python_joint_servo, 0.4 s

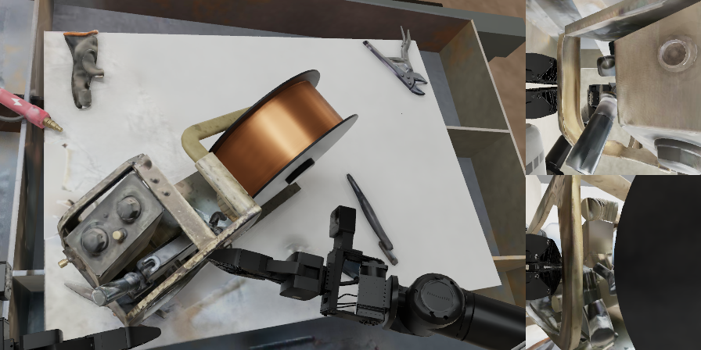R joints -29 -50 76 -109 -124 9 19, 314 78 175, 27 96 -5, -2 -5 -100, 0. L joints 23 69 -15 -102 100 46 -53, 212 167 159, 13 -99 -6, 1 -6 100, 0. Camera 166 195 850, 37 -27 -89, -9 -96 26
right.servo_j([-0.501, -0.867, 1.318, -1.903, -2.157, 0.158, 0.334])
right.gripper.move(0.000)
left.servo_j([0.401, 1.209, -0.260, -1.782, 1.749, 0.810, -0.916])
left.gripper.move(0.000)

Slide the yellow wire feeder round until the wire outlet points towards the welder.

right.servo_j([-0.504, -0.861, 1.298, -1.897, -2.159, 0.113, 0.323])
left.servo_j([0.335, 1.189, -0.258, -1.743, 1.733, 0.833, -0.937])
